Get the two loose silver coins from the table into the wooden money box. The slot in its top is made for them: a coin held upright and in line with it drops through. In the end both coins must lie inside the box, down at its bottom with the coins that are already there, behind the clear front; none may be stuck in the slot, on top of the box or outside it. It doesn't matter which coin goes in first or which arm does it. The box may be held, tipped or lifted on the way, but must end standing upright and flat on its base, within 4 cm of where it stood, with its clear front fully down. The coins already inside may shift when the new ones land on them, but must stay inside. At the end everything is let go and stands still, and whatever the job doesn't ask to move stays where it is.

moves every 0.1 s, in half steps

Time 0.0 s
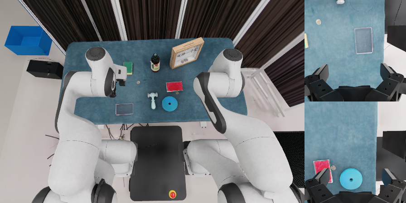C572 R576710334499600496499496400085e576622219 L451705337498600503499503400085e452622217

R498500514500496500460 L515510504500492500460
R494500526500494500460 L529522507500482500460
R490502548500488500460 L554538511500470500460
R484504567500484500460 L575554516499460498469
R484508565498486501460 L565554513499466498479
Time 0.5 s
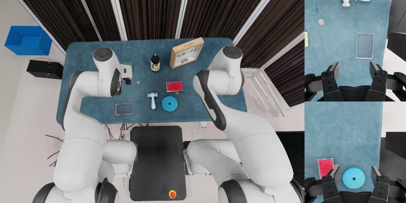C572 R575709339499600498503498400046e576620223 L457708339497600503512504401046e453621219

R483510570497484500470 L569558515498462497489
R482510576497482500480 L572558516498458497500
R484510567497484500490 L561550514499464496500
R483510570497484500500 L566554515499462498500
R482510576497482500500 L572556516499458496500
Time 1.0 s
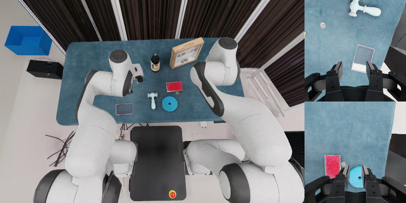C572 R572710349499600498511498401021e577617234 L469716341497600503534503406040e456619226

R485508566497484500500 L562550513499464496500
R484508572497484500500 L568552514498462497500
R482508576499482498500 L572554516498458497500
R485508566499484498500 L564546514498464497500
R484510572499484498500 L569550518498462497500
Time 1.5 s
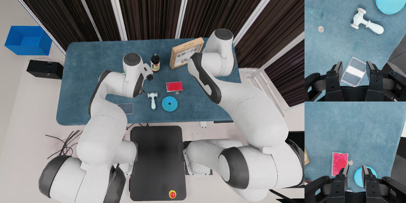C572 R570710359499600498519498402021e576615245 L481724343497600502554504416040e458617233

R485510576499482498500 L574550522498458497500
R486510568499484498500 L564544521498464497500
R487510572499484498500 L569546522498462497500
R485510576499482498500 L575550523497456495500
R486510568499484498500 L564544521497462495500
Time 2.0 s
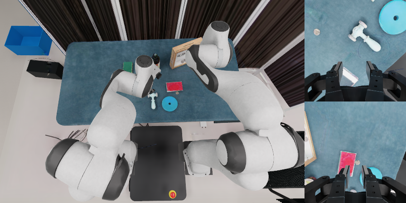C572 R568710369499600498527498404021e576614255 L493731345497600502572504430040e461615243

R485510574499484498500 L569548522497460495500
R484512579499482498500 L576552525497458495500
R486510568499484498500 L565546523498464497500
R485510574500484497500 L568550524498462497500
R485510576500482497500 L570554527499460498500
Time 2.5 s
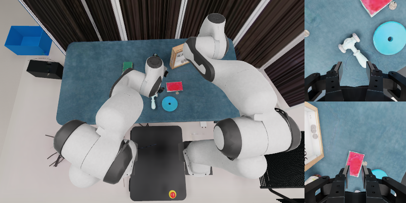C572 R565711379499600498534499406021e575615265 L505738347498600502586502449040e463615254

R486510568500484497500 L559546525499466498500
R485510574500482497500 L566552525496464498500
R486510578499482498500 L572554526496460498500
R489510568499484498500 L563548524498464497500
R488510574499484498500 L570554524498462497500
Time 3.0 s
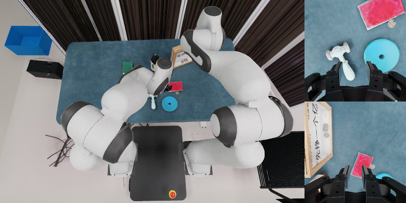C572 R563711390499600500542500409021e574617275 L516745350498600501595502470040e463617268

R487510575499482498500 L576558525498460497500
R487510565499484498500 L568552521498466497500
R485510569498484497500 L576558518498464497500
R484510572496482498500 L580562520498460497500
R486508564496484498500 L569554518498466497500
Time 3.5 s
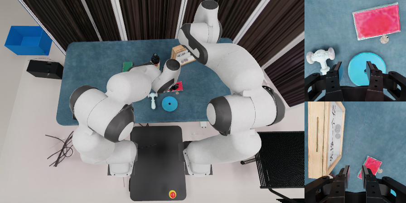C572 R561712401499600501549501413021e573620284 L527753353499600501600502492040e464621283

R487508565496484498500 L571560519496468498500
R488508567496484498500 L571566521496470498500
R489506561495484496500 L566564522499474498500
R490506558495484496500 L565568520499484498500
R491506553495486496500 L560566519499490498500
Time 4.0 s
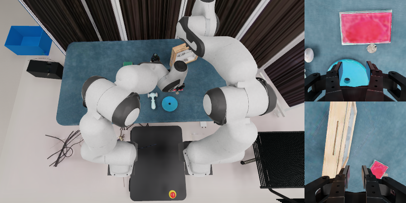C572 R559712410499600501556502417021e573624292 L538761355499600500600501507040e468627294

R492506547498488497500 L551562518
R493506539498490497500 L543552516
R495506531498490497500 L533546516
R494506526495492496500 L526542513
R496504522495492496500 L521538512
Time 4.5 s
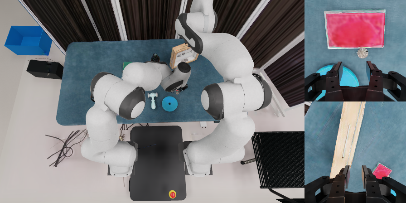C572 R557713415499600501559502419021e572626297 L544768356500600499600500508040e471633301

R496504522495492496500 L520534511
R498506521498492497500 L518532509
R498506521498494497500 L516532509
R497506519498494497500 L513532508
R498506518498494497500 L512530506
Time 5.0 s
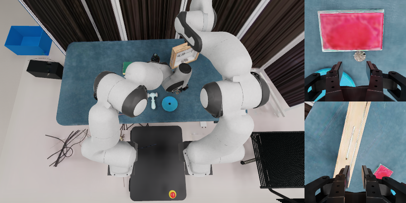C572 R557713418499600501560502420021e572628299 L546772357500600499600500508040e473635303

R498504514495494496500 L509524506
R500504510495494496500 L508520504
R500504510495496496500 L508516504
R500504510498496497500 L506514505
R500506507 L506512505
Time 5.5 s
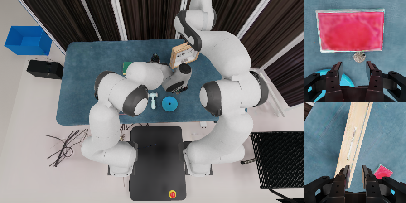C572 R557713418499600501561501421021e572629300 L546773357500600499600500508040e474636304

R500506507 L506512505
R499504506 L507512503
L506510501
L504506502
hold
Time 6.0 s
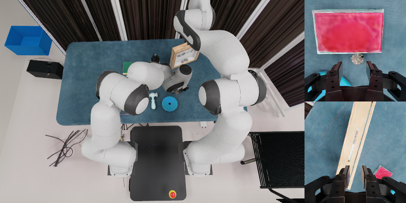C572 R557713419500600500562500422021e571630302 L547775357500600500600500509040e475638305

hold
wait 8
L502502499
L506504498
L512510499
L514514500
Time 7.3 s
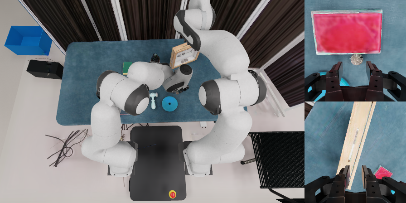C572 R557713420500600500562500422021e571630302 L548775358500600500600500509040e475638305

L514522502
L512526504
L508524504
L508522504
L506518505
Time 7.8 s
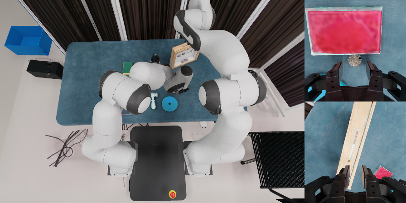C572 R557713420500600500562500422021e571630302 L548778357499600500600501509040e476640306

L506516505
L506514505
L506514505
L508514504
L508514504
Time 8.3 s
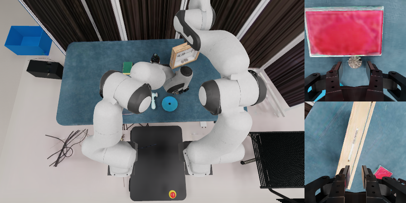C572 R557713419500600500562500422021e571630302 L548780357499600500600501509040e477641307

L508514504
L507514503
L505514504
L505512504
L506510505
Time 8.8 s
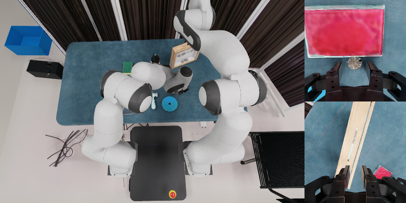C572 R557713419500600500562500422021e571629301 L548781357499600500600501509040e477641308

L506508505
L506508505
L506508505
L506508505
L506506505
L506506505
L505506504
L503506505
L503506505
L503506505
L503506505
L503504505
L503502505
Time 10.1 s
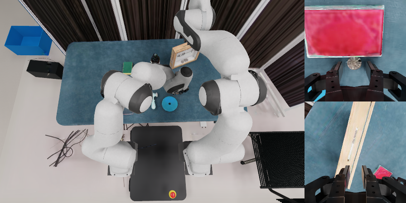C572 R557713419500600500562500422021e571629301 L549781357499600500600501509040e478641308

L503502505500500500460
L503502505500500500460
L502502503500500500463
L498504501498500501474
L494506499498500501478
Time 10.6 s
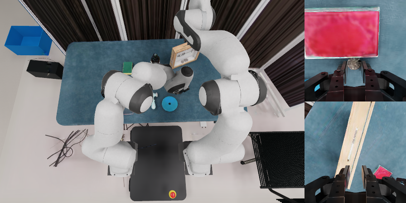C572 R557713419500600500562500422021e571629301 L550780358500600501600500509023e477641307

L493504497498500501478
L494498495498500501478
L493490490
L483470490
L472448488500502500490
L463430489504516495490
L454414490508532490490
R504500495502496503500 L450406491511542485490
R508500490503494508500 L447406491515548483490
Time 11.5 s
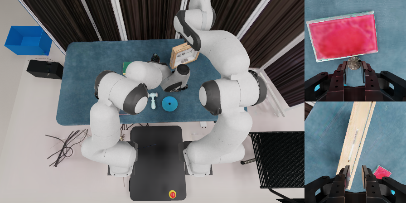C572 R557713420500600501562501422021e572629301 L546773361505600504600495496023e472637305

R510496479506488513500 L444412490515550483490
R506492467508484519500 L444416490515550483490
R501486456511482519500 L445420492515550483490
R496484449512482521500 L445422494517550483490
R488484445512480521500 L444426497519550485490
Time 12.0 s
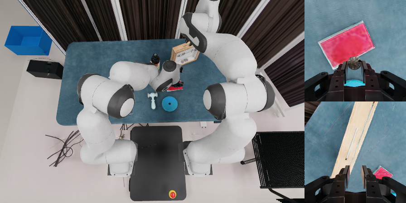C572 R559713416490599506568511428021e574625295 L540760364521597510593483466023e460629299

R486486444512480521500 L443430498519550485490
R482488447512480521500 L444436500518552487490
R482488447513480522500 L443440503518552487490
R481490448513480522500 L447444505520552486490
R480490450513480522500 L450448505520552486490
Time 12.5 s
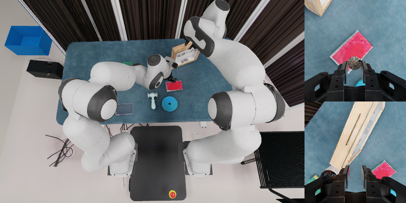C572 R557711409476596512574526438021e575620286 L532747370535593512576479439023e447626294

R479490452512480521500 L456454504519552485490
R477490453514480520500 L463458503516552484490
R474490455514480520500 L468460503513552484490
R474490455515480521500 L472462502512554482490
R472490456515480521500 L476460504512556482490
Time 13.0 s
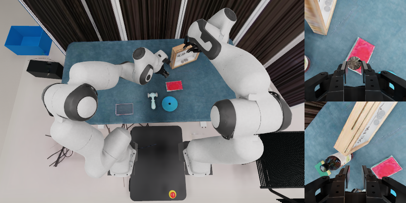C572 R553709402462591515576540449021e576618278 L524738377547587513555483418023e430628293

R471492459515480521500 L479456508512558482490
R470492460514480520500 L482452510511560480490
R468494464514480520500 L485450510511560480490
R464494466514480520500 L489448512512560479490
R463494467515480521500 L492448513514558478490
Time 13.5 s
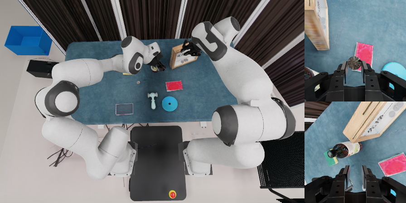C572 R549709397450585517576553461021e576616274 L518730384558581504526487404023e414638297

R462496470515480521500 L498448514514560478490
R461496471515480521500 L500446514515560480490
R460498474515480521500 L509444516515560480490
R457498476513478522500 L518442519515560480490
R456498479512480521500 L535448515513554481490
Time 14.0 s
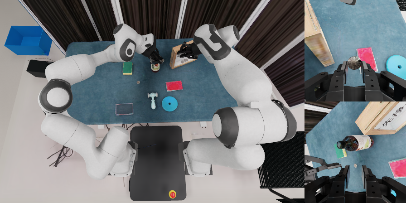C572 R543710394438576519572564475021e576616272 L516721392567574493496495400023e406649302

R460498484508482519500 L546456510511548485490
R468496488506486515500 L543468499509538489490
R468496493504488512500 L543478492505528494490
R471498496501492509500 L538484488505520497490
R469500497500492507500 L534488486504516499490
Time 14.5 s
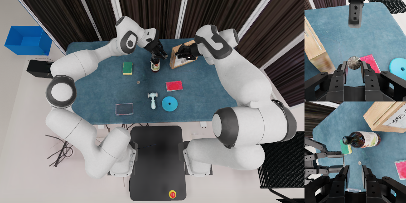C572 R540710392434573519570569480021e576616272 L521717396570570487483499401023e408656309

R469500497500494507500 L532488483504516502490
R468502500500494507500 L529488482504514502490
R471504501502494506500 L529488482504514502490
R472504502501494504500 L530490479502514503490
R473504504501496504500 L525490480502512503490
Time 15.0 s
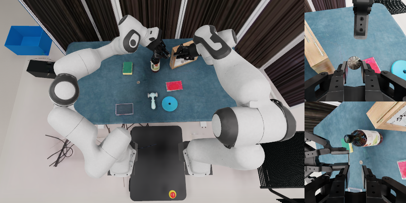C572 R538710392433572518570569481021e575616272 L525717397570570486481500402023e410656311

R476504504501496504500 L520492479502512503490
R479502505 L514490478502512503490
R482502505 L511490478502510503490
R482502505 L510490476502510503490
R482502505 L510490476502512503490
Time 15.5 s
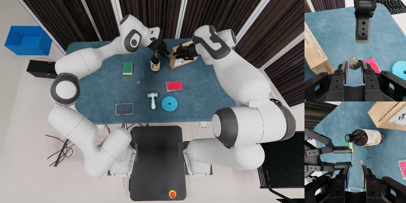C572 R537711392433572518569570482021e575616272 L526717397570570486480499402023e411656312

R485502506 L508490477502510503490
R489500505 L506490484501508502490
R495498506 L500492490
R499496506 L498496494
R501496504 L496498498
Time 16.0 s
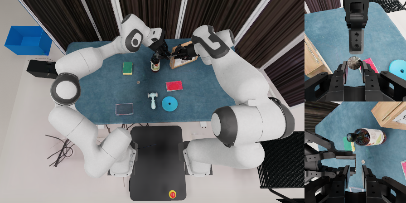C572 R535711392432571517569570483021e575616273 L527716394568571483476500403023e412655312

R500498503
hold
hold
hold
hold
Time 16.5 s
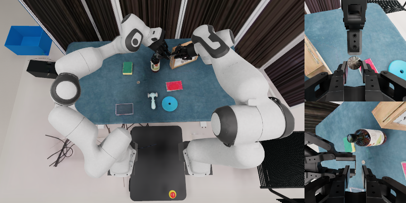C572 R535711392432571517569571483021e575616274 L527715394569571483476500403023e412655311

hold
hold
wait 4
R494504502
R486510505
R480516509
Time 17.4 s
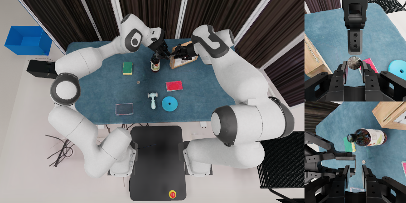C572 R534711392431571517568571482021e575617274 L527715394569570483476500403023e411655311

R476518512
R480516514
R488514514
R495510513
R499506513
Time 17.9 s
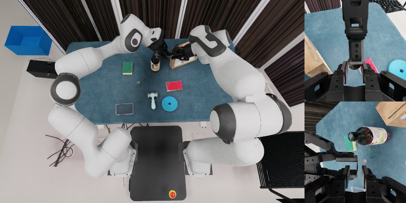C572 R531713393430570515568571482021e575617276 L527716394569571483476500403023e412655311

R501504512 L504498499
R502504510 L504498499
R501504509503502498479 L504498499
R500504507503502498479 L503498500
R499502506502502499482 L503498500
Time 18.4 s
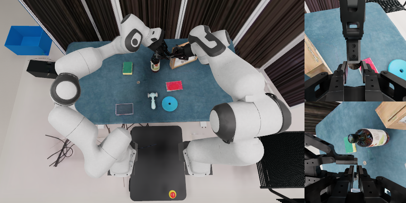C572 R531714394431570516568571483005e575617277 L527716394569571483476500403023e412655311

R500502503502502499492 L503498500
L506498498502500499517
L506498498502500499517
L505498497500500500517
L503500500500500500510
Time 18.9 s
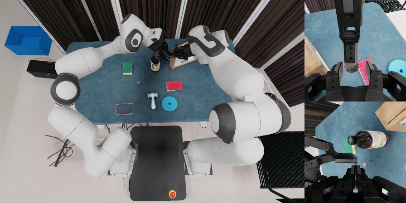C572 R531714395432571518569571483002e574617277 L528715393568571483476500403040e412655311

R516490501496502498499 L480502506
R531482505495506496499 L458504512
R542480515488514489499 L428514511503498508500
R551480521481524484499 L405524507505498518500
R547484518481524484499 L408526501505498521500
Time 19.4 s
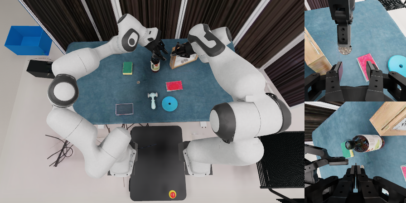C572 R535712398436574520570567476002e575617277 L520716395567572484477500403040e410653309

R544486521480526482499 L405536493505498528500
R544492521478528479499 L405544486507500534500
R540494519480526482499 L415546486508500533500
R539496524481528479499 L413552483508500536500
R539500529478530479499 L407558482509500538500
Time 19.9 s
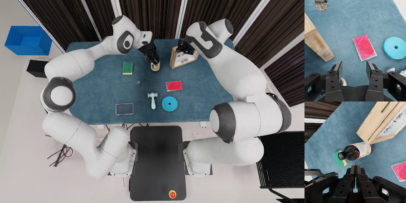C572 R541710402448583521572556459002e575617277 L507722393556581487478499402040e409647303

R534504528480526482499 L416554485508500533500
R533504530480528482499 L414558485510500535500
R536506534480530478499 L414562485511500536500
R533506530481528479499 L425556487510498532500
R536506534481528479499 L426562488511498534500
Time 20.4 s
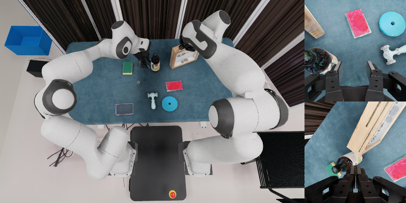C572 R545710406459589520571544445002e575619281 L496731389543590489478498402040e411641298

R540506536479532480499 L425568487512498535500
R538508530480528482499 L433560491512496531500
R541508530479530480499 L433566488511496534500
R542508529475530478499 L433570488512494535500
R539506524476528480499 L443562491510494532500
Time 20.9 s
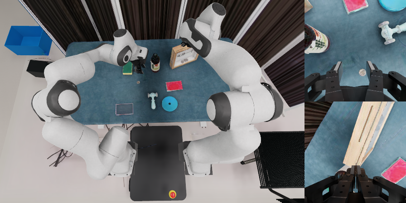C572 R550711413473595518564531429002e574621287 L484744386526596493478498402040e416636295

R541508527476530480499 L448568492510494532500
R543510531477532477499 L452574494511494534500
R543508526478528479499 L461566496512494531500
R545510530477530477499 L465572495512496531500
R546510531476532476499 L467574498511496529500
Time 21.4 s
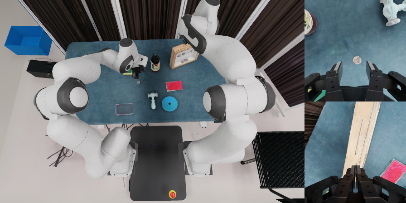C572 R554713419485598511555517418002e573625295 L477757383509599496479498402040e422634297

R545510527478530476499 L471568501511496526500
R543510526480528478499 L478564503510496518500
R540510523481526479499 L483556504508496511500
R540506519484526480499 L486550505506496505500
R536502514487520485499 L491538508505496504500
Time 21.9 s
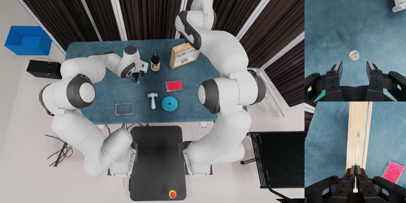C572 R557716423495600503545506411002e571631303 L473768381501600498480499402040e425635301

R537504511491516487499 L499536508
R538506510492512489499 L502534510
R539506507492510489499 L506532508
R538506505493510490499 L507532510
R537506504493508490499 L505530511
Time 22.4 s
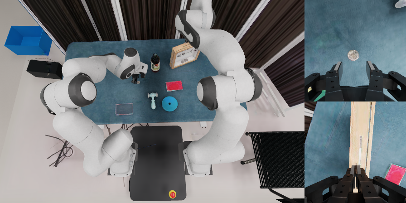C572 R558719426496600502543504410002e571634307 L472771381500600499480499402040e426636303

R536506502493508490499 L505530511
R534508500494508492499 L505530511
R533504499494508492499 L506526513
R532500497494508492499 L506522513
R532496497496508491499 L507516514
